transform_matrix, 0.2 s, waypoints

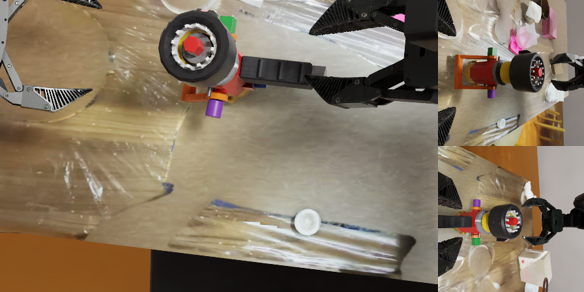R 298 -119 175, 8 86 -50, 100 -10 0, 41. L 322 123 120, -7 -85 -52, -100 9 -1, 93. Camera 146 -210 901, 8 25 -96, 2 -97 -25
right matrix: 0.052 0.995 0.080 0.298 0.499 -0.095 0.861 -0.119 0.865 -0.005 -0.502 0.175; gripper: 0.041
left matrix: -0.060 -0.995 -0.074 0.322 -0.512 0.095 -0.854 0.123 0.857 -0.013 -0.515 0.120; gripper: 0.093

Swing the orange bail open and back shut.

done
